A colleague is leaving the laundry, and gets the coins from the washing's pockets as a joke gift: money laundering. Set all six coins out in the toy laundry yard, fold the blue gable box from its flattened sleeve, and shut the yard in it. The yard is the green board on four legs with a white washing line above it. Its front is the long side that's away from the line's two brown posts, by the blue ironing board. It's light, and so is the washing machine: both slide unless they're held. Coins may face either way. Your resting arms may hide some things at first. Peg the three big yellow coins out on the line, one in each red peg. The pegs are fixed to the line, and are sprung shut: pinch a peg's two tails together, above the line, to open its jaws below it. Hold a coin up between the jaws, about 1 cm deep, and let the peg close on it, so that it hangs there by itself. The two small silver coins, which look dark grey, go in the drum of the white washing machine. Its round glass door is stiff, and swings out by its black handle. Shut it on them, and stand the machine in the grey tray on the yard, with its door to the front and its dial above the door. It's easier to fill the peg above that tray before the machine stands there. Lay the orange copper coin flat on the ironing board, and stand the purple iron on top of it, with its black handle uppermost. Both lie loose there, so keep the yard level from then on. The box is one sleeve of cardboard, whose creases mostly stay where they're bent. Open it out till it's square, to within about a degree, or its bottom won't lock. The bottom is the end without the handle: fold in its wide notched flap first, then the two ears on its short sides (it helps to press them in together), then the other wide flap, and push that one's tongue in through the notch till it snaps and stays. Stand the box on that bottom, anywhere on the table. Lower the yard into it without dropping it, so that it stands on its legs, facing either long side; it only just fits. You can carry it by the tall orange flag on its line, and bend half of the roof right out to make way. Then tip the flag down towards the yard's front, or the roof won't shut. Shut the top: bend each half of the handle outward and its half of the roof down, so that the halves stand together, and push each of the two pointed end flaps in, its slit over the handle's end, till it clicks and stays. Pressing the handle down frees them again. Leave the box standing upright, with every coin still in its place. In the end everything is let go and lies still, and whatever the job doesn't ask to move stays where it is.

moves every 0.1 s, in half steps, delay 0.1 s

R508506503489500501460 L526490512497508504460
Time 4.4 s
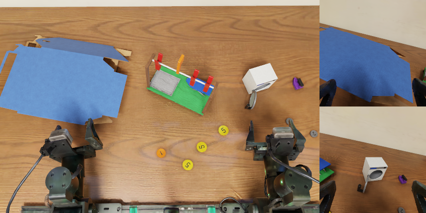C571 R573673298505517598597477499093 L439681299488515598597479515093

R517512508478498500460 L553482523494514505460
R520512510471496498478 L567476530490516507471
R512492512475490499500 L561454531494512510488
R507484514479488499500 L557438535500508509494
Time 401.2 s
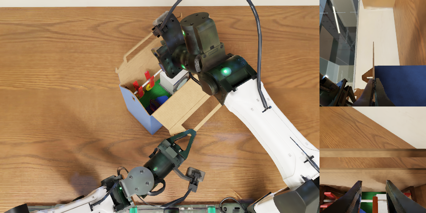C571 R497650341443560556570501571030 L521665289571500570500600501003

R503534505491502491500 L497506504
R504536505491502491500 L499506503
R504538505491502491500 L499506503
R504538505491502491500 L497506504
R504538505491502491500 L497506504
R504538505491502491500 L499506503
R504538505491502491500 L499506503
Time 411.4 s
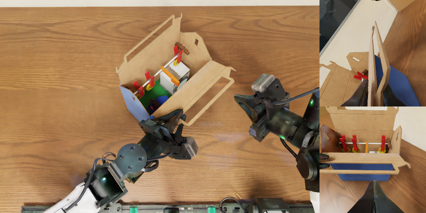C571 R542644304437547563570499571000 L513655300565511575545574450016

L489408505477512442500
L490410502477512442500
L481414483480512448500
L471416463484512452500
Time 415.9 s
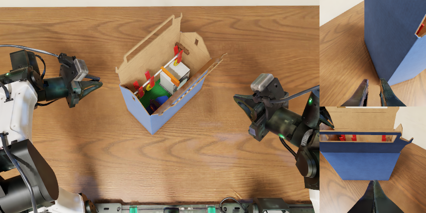C571 R542645304437547562570500571000 L457675328583542536543491410016

L508462516520504495500
L507462514520504495500
L507462514520506495500
L507462514520506495500
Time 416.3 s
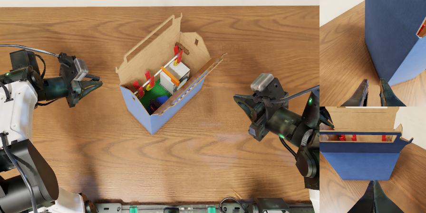C571 R542645304437547562570500571000 L457675328583542536543491410016

L507462514522506496500
L507460514522504496500
L508462512520504495500
L508462512520506495500
L508462512522506494500
L508462512522506496500
L508462512522506494500
L508462512520506495500
L508460512520506495500
L507460514522506496500
L507460514522506496500
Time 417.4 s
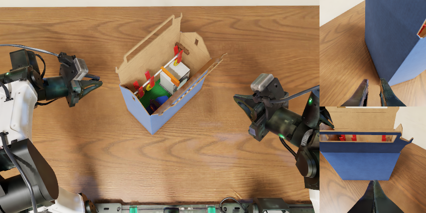C571 R542645304437547562570500571000 L457675328583542536543490410016

L507462514522506496500
L507462514522506496500
L507462514522506496500
L527462529522506496540
L547462544522506494540
R472508498501500502500 L563464548514506493535
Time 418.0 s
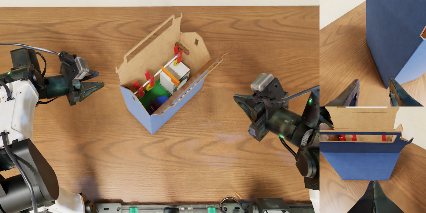C571 R542645304437547562570500571000 L458674331583542537542495410046

R447514496504500505500 L566470542506506490517
R433524494501504506500 L562474537502504490508
R437524497499512507500 L559476532502504490500
R441524501499516507500 L550472521505502491500
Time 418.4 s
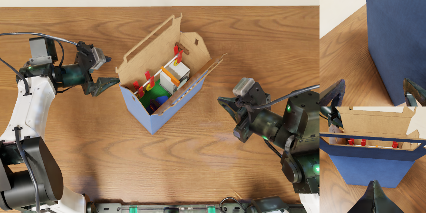C571 R532647303432543559565498576000 L468674338584542536540497409071

R444526504499518507500 L545468510506502490500
R445526506500520509500 L529472500505502491500
R446524508500520509500 L519474493505504491500
R448526511499522507500 L513470494510506493500
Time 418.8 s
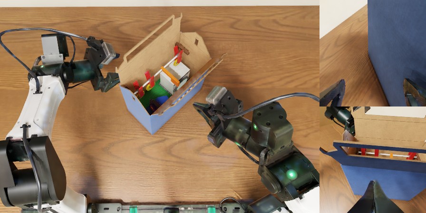C571 R518651301429538559563498577000 L473674340583542536542495409072

R447526514499522507500 L513468494513506494500
R460520523497520504500 L513468494513508494500
R474508530496520502500 L512468492513508494500
R483492535499518503500 L513466494514508493500
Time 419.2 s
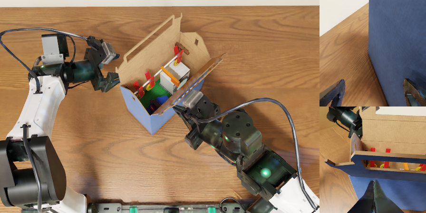C571 R507656302430537561565500576000 L473674340583542536543493410072

R483474535503514505500 L513466494514508493500
R481462535505510506500 L513466494514508493500
R477456535508508507500 L513466494514508493500
R475460536508508507500 L513466494514508493500
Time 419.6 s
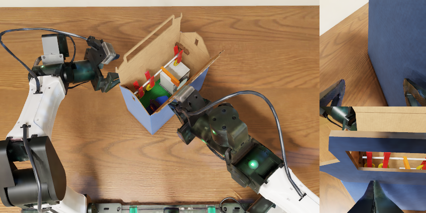C571 R504658306432540562568500574000 L473675340583542536543493410072

R475464536506508508500 L513466494514508493500
R483466526505508506500 L513466494514508493500
R492464520505508506500 L512468492514508493500
R522454509504508505500 L509472491511508495500
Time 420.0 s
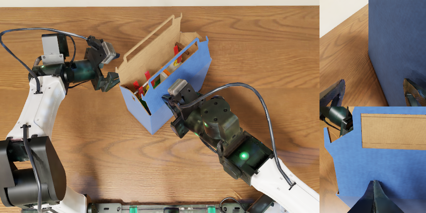C571 R501659309433540562568500574000 L473674340584541536542495409072

R548446504501508502500 L507478492509506496500
R564436499501506502500 L505484496507504497500
R560424500506504504500 L505486496505504497500
R546428498506500504500 L505486496505504497500
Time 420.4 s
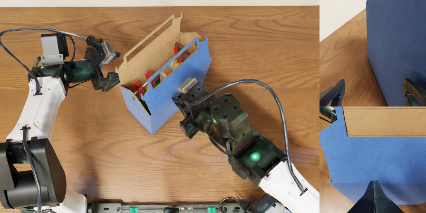C571 R508658309436545563571501571000 L474672340585539536541495409072

R525444497506498504500 L503486496506504499500
R519450498508498503500 L503488496506504499500
R521452499508498503500 L504486498506502499500
R524450500508500503500 L504486498506502499500
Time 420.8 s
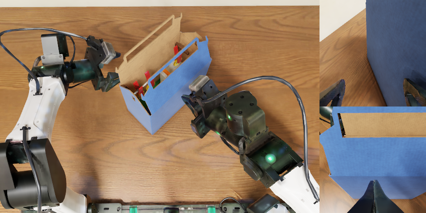C571 R514655308437547562570502571000 L474672340585539536541495409072

R521448499509500505500 L504486498506504499500
R519450498508500503500 L503488496506504499500
R518454500508500503500 L504488498506502499500
R518454500508500503500 L504488498506502499500
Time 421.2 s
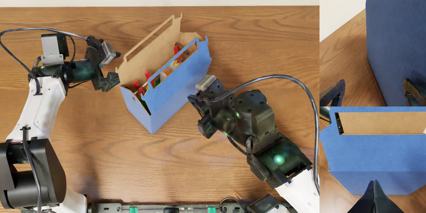C571 R517653307437548561570502571000 L474672340585539536541495409072

R518456500508500503500 L503488496505502497500
R512456501508500503500 L503488496505502497500
R505456502509500505500 L503488496
R503460501509500505500 L503488496
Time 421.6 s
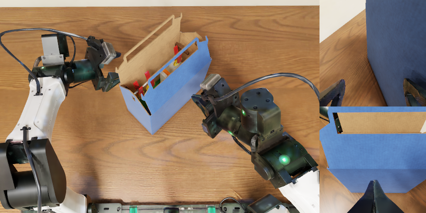C571 R519652307437549561570502571000 L474672340585539536541496409072

R505462502509502505500 L503488496
R505462502508502503500 L503488496
R506462504508502503500 L503486496
R506462504508502503500 L503486496
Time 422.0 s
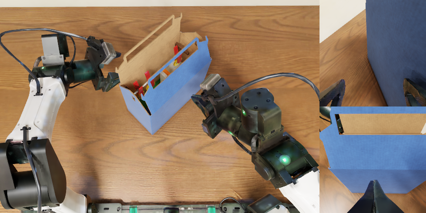C571 R519652307436548560570502572000 L474672340585539536541497409072

R506462504509502505500 L501488497
R504464505509502505500 L501490497
R504464503508502503500 L501492497
R504466503508502503500 L501492497
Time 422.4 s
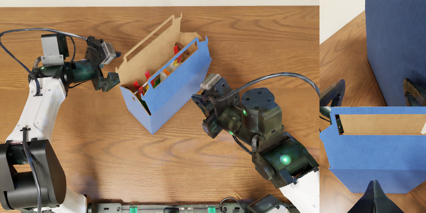C571 R519652307436548560569502572000 L474671340585538536540497408072

R504464505508502503500 L501492497
R504464505508502503500 L501492497
R504464505508502503500 L501492497
R504466503508502503500 L502494499
R504466503508502503500 L500496500
R505472502506504504500
R505474502506504504500
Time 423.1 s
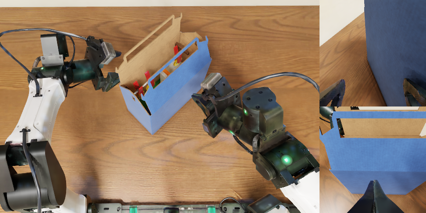C571 R519651307436548561569501572000 L474670340585537536540498408072

R505476502506502504500
R505478502505502502500
R504478503505502502500
R504478503505502502500
R504478503505502502500
R504478503505502502500
R504478503505502502500
R525478524 L481500493
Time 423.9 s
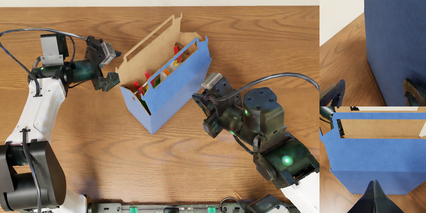C571 R519650307436547561569501572000 L475670340586537536540498408072

R546482545502502499500 L464500484
R552490553 L454496482
R547500553496494497500 L445490486511502504500
R545500552496492497500 L446484488515504504500
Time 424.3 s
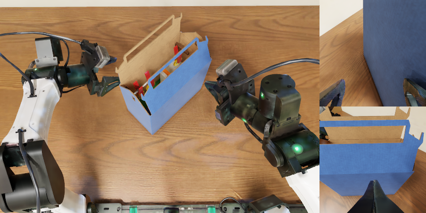C571 R528648315440547564573501568000 L470673335586539534540490409072

R541498549499490498500 L446478494520504506500
R542498551499490498500 L454460491520500508500
R543500553499490498500 L461446483515496513500
R543500553499490498500 L466434481512494516500
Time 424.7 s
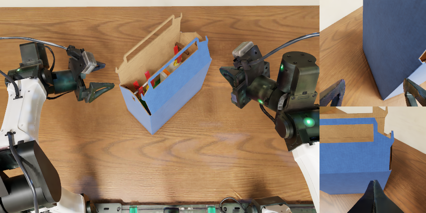C571 R537648325441550564574501568000 L463671330585539534541488410072

R534508557500490500500 L472418482510488522500
R525514561502490499500 L477418480505484524500
R520522566501492502500 L481420478499482525500
R513528569504494503500 L485420478494478525500
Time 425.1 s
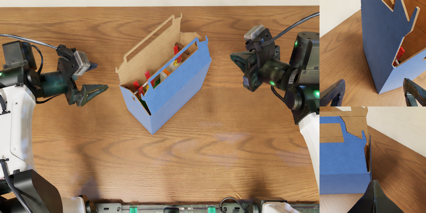C571 R545650335440551562572502569000 L461658324581545538546493411072

R505534571504494503500 L489422481492476526500
R497538568504496503500 L494426478490474525500
R485530553 L510430484488474526500
R474518539 L524434486487474524500
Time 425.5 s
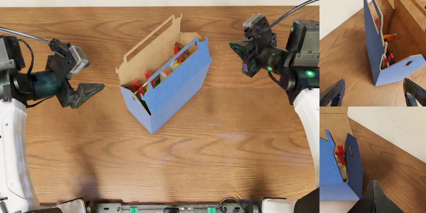C571 R546656347439549562571500570000 L461645319572554544555496416072

R468508531 L531438490484472523500
R460502523 L533444495484470523500
R463502515 L531452501488470521500
R468502511 L525462506489470519500
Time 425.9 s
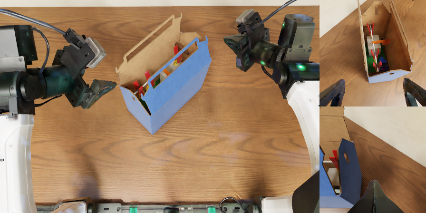C571 R542656351437548561570499572000 L470634315563563545560497420072

R474500510 L515472508490472516500
R483504510 L502484514493476512500
R489504510 L503498525494480510500
R492504511 L505506529494486507500
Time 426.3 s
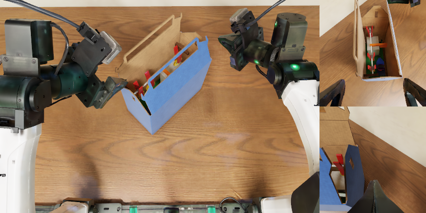C571 R539656351437548561570500572000 L475629313556568548567498425072

R492504511 L509504529496488506500
R491506509 L509500529499490507500
R493506508 L509496529501492506500
R493508508 L509498529503492505500
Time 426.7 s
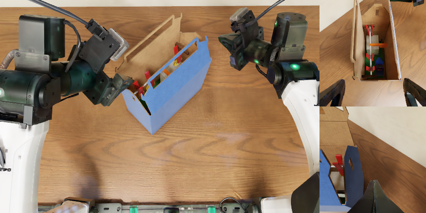C571 R539656351438548562570500571000 L478630315553570547568496427072

R493508508 L509498529503492505500
R493508508 L508500525501492506500
R493508508 L503500525501492506500
R493508508 L498498523503494505500
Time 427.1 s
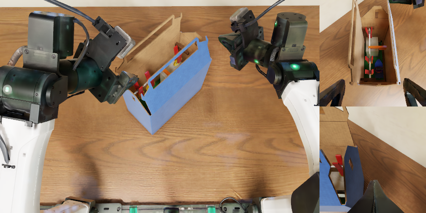C571 R539656351438548562570500571000 L480630316553571547569497428072

R494506505 L495496522503494505500
R495502504 L494496520504494505500
L494498520502494504500
L496498520502496504500
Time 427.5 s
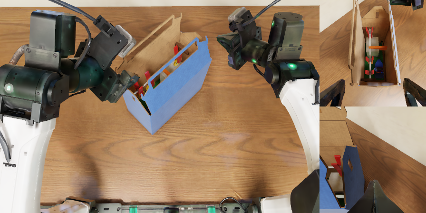C571 R538657352438549562571501570000 L481630316552571547569497428072

L495500518502496504500
L495500518502496504500
L495500518502496504500
L495500518502496504500
L495500518502496504500
L495498518502496504500
L494498512
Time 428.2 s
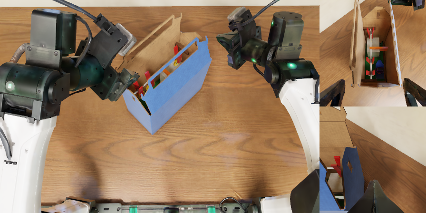C571 R538656352438549562571501570000 L480630317552571548570497428072

L496498506
L497498504
L497498504
L497498504
L499498503
L499498503
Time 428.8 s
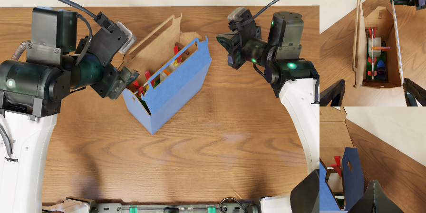C571 R538656352438549562571501570000 L480630318551571548570498429072

hold
hold
L510510506492500511522
L519522513483498519522
